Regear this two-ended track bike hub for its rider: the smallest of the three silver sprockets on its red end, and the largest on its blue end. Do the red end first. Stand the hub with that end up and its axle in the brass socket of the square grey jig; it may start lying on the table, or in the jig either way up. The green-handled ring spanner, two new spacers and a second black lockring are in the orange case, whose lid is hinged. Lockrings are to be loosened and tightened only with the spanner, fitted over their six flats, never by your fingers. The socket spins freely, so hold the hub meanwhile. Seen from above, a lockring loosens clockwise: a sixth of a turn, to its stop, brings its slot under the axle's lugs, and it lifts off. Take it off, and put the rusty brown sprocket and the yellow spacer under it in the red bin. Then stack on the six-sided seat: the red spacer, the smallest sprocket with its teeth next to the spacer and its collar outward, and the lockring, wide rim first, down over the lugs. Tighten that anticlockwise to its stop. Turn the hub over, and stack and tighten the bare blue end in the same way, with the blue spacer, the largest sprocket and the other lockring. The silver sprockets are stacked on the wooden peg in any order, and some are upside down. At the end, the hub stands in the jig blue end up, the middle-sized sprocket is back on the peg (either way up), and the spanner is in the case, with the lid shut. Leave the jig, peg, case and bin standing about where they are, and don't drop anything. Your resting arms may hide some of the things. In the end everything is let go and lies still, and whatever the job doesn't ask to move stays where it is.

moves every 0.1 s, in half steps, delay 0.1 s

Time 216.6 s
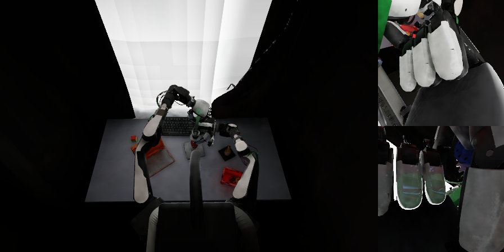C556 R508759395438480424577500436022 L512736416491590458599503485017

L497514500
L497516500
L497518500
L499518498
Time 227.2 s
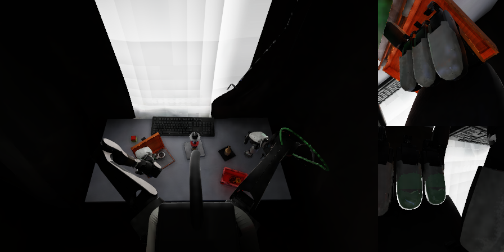C556 R593774391428570499501500400049 L437786372532591524439500579017

R518528484499508496500 L504502499
R514524488499506496500
R512520490499506496500
R509516492500506497500
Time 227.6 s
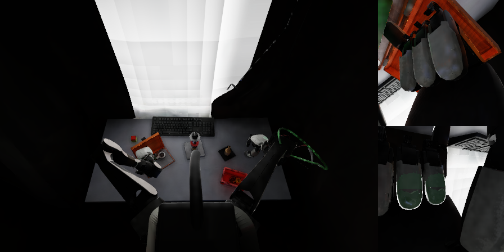C556 R596778389432573502497500400049 L437786372533591524440501580017

R505510493
R501514492
R502516493499502498500
R504520492
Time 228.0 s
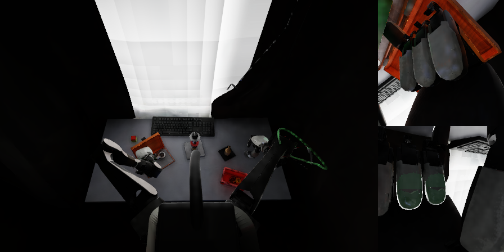C556 R598780388433574504495501400049 L437786372533591524440501580017

R502514496
R500508497
R500504497
hold
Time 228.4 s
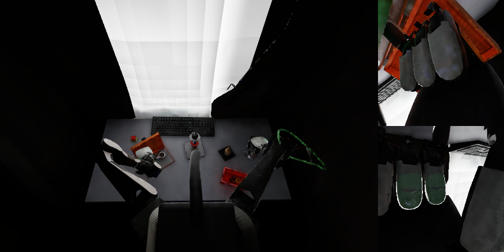C556 R598782388433574504494500400049 L437786372533591524440501580017

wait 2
R502504499 L500500500502500499507
R502504499
R502510499 L500500500500498500514
R500516500 L498500501500498500508
R500522500 L498500501500500500512
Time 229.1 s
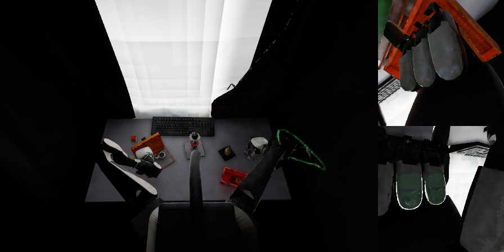C556 R598783387433574504494500400049 L437786372533591525440500580018

R499526498 L500500500500500500512
R498520501 L500492500500500500512
R498514501 L500486500500500500509
R497506503500500500470 L500466500500500500507
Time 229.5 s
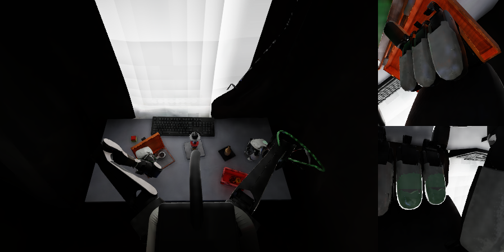C556 R599787387433574504494500400049 L438786372533591524440501580025

R497502503500500500470 L498450501500500500506
R497502503500500500479 L501440507499508496506
R499504498500500500490 L502438512496516493506
R500504497499500498492 L500438518495526488507
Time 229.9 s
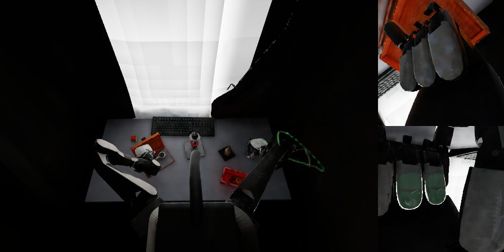C556 R598787387433574504494500400030 L438778372535591521443503582027

R500504497499500498492 L497438524494532487506
R500504497497500500492 L489438527494534487507
L486438530496534485506
L482438534497534487507
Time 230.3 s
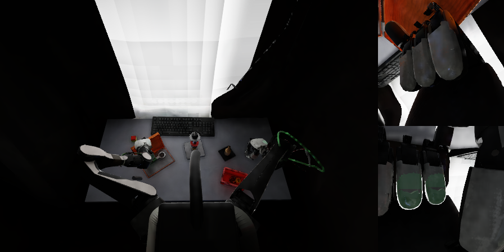C556 R598787388433574504494500400030 L440768375547588506464513593030

L474436538500534487507
L474438540501532486507
L468444540501534489507
L470454541501534489507
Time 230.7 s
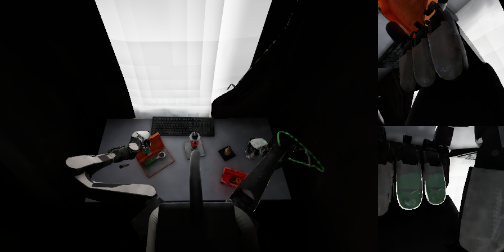C556 R598787388433574504494500400030 L438757381554584492489517598033

L470462541499536490507
L470476541498536491507
L471486543497536490507
L478496542495538491507
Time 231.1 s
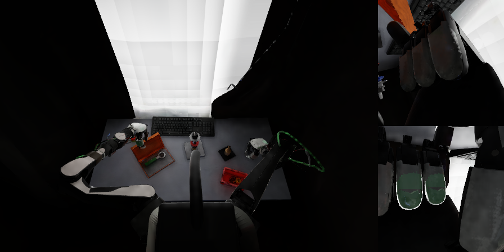C556 R598787388433574504494500400030 L431751389555580477514518597036

L487502540492538488507
L490510537491538489507
L489514536492538491506
L490518535492540491507
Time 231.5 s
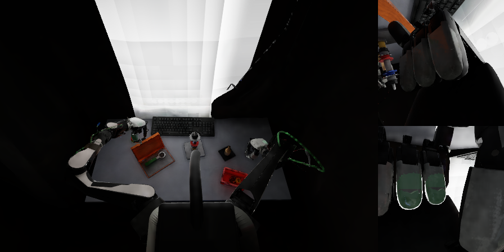C556 R598787388433574504494500400030 L428752395551576460539520590039

L493520532492540491507
L498516520493524495506
L501516517496522495506
L500514513496528495505
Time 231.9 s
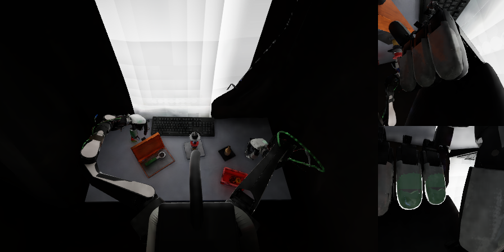C556 R598787388433574504494500400030 L426754400544572447558521578041

L496514517496524495505
L499516514497522497500
L502516512497522497500
L502516509497522497500
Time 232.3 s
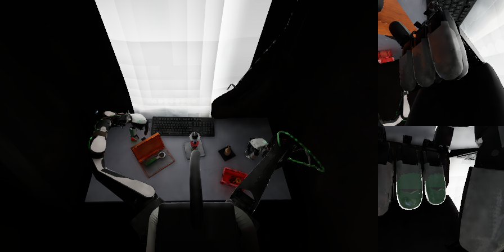C556 R598787388433574504494500400030 L425756403537571440570521568042

L504512507499516498500
L502512506499514498500
L502510506499514498500
L501506504499508498500
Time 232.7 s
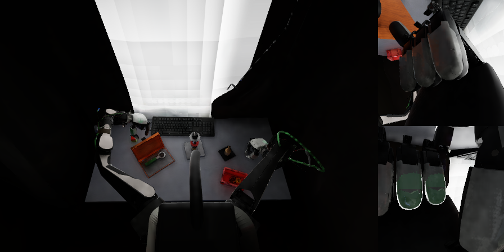C556 R598787388433574504494500400030 L425758404531570435577521560042

L504504502
hold
hold
hold
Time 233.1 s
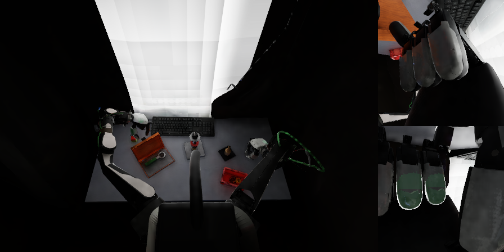C556 R598787388433574504494500400030 L425759404530569434579521558042

R498496501 L500504500
R500492500 L500506500
R501478502 L502516496
R500464503 L502524493
R488446510506506500490 L504530489
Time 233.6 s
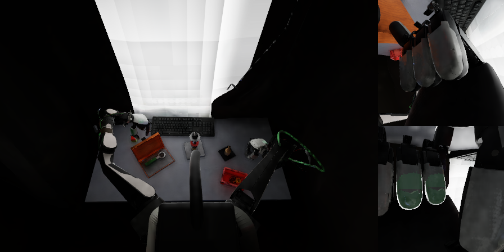C556 R598787386433575503493498400030 L425761404530570435579520558042

R480432520509510498490 L505532488
R461424525512520498490 L507524489
R445420528513526500490 L504516492
R454438523510522505490 L502508496
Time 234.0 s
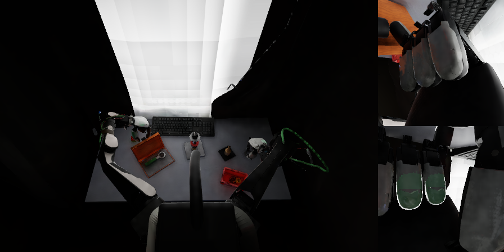C556 R594780386438578508486499401030 L425765402530569434579520558042

R453438522511522507490 L500504497500500500470
R454434523511526501490 L502502499500500500470
R442424521512530508490 L502500499500500500479
R440422522512530511490 L500500500500500500493
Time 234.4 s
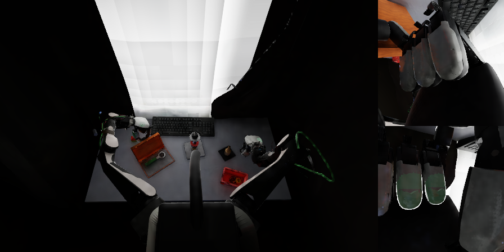C556 R585773387441579518472501404030 L426766402530569434579520557026

R447426518509530511490 L500500500500500500493
R446428517509530514490 L500500500500500500493
R446442514508528512490
R451454510505524512490
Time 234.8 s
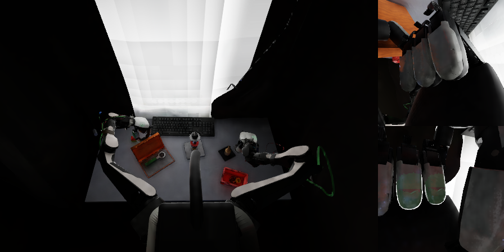C556 R574763388443577527459501409030 L426766402530569434579520557026

R461466510503522510490
R478476508504516507490
R485486507502514506490
R493490504501512502490
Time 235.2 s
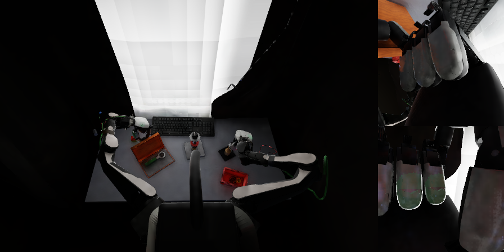C556 R566759388442575532451499413030 L426766402530569434579520557026

R491492502501512502490
R491492502501510502490
R494494502501510502490
R498494504501510502490
